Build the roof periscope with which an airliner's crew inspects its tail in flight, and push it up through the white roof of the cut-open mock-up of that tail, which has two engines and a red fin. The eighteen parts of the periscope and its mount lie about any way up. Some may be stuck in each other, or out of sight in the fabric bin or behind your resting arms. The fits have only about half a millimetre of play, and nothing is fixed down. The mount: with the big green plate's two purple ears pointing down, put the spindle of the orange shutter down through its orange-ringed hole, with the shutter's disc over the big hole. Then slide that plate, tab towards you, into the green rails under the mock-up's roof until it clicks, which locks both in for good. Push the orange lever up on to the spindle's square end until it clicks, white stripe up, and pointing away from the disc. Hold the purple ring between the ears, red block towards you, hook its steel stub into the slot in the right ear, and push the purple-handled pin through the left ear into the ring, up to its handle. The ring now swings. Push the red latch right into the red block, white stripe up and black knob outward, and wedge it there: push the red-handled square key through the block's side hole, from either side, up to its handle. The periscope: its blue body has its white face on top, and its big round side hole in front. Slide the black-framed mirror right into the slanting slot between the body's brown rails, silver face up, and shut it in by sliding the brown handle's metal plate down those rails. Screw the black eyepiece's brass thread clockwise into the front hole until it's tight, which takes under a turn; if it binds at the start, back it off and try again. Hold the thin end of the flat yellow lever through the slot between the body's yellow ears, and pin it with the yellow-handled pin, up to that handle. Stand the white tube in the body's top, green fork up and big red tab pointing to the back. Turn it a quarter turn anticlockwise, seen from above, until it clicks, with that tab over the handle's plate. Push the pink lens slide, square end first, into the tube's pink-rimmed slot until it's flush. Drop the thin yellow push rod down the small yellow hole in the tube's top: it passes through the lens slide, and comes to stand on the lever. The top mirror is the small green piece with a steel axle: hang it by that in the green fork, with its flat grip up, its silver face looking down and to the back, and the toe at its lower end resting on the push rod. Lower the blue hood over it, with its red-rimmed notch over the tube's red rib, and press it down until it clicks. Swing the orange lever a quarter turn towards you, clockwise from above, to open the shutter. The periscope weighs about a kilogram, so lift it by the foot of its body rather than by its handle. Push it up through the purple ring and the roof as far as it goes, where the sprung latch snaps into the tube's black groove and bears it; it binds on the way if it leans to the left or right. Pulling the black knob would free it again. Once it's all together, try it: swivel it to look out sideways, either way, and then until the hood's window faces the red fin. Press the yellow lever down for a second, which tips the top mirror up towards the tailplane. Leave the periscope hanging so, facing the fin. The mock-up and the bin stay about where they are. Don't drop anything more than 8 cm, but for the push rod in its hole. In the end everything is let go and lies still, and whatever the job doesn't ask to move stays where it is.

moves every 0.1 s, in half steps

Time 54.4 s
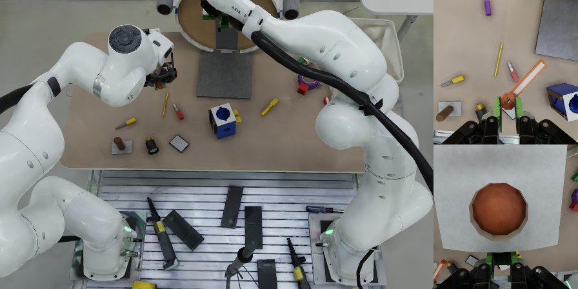C566 R505711442501599510600500493021e578682351 L454739407503595532599493511020e389667283

R498500489
R498500489
R500500490
R500500490
R500500490
R499500494499500502490
R500502500
R500502500
R498500499
R498502499
R500502500
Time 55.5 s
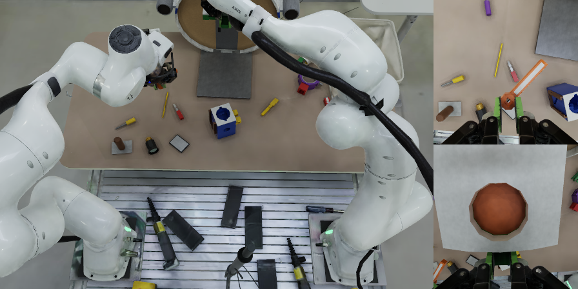C566 R505711442501599510600500493021e578682351 L454739407503595532599493511020e389667283

R500502500500500500514
R500502500500500500509
R500502500500500500509
R500500500
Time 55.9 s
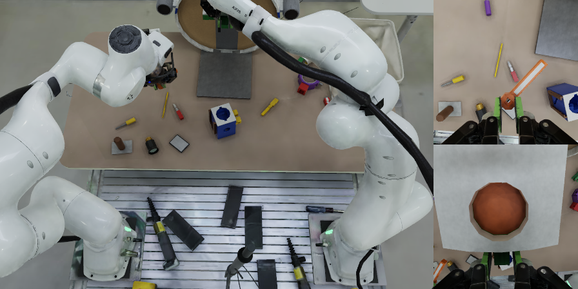C566 R505712442501599510600500493030e578682350 L454739407503595532599493511020e389667283

hold
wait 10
R498488479
R497476459
R500474441494510505505
